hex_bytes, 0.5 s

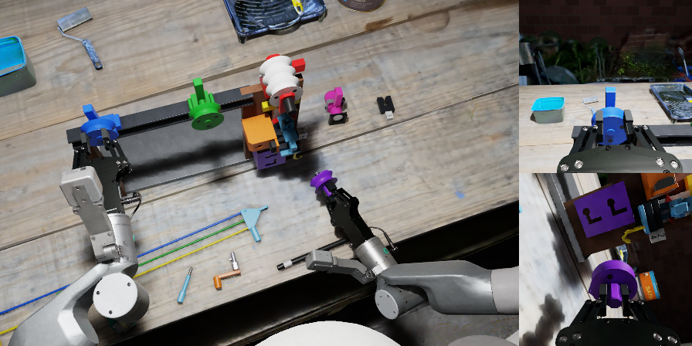R 151 966 363, -48 9 87, 26 -94 24, 16. L -258 683 343, -27 -1 96, 96 -1 27, 24. Camera 1067, 0 92 39, 100 0 0

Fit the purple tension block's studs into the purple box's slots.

ABC74E9815D65F4B46FFF800800800800800800A64
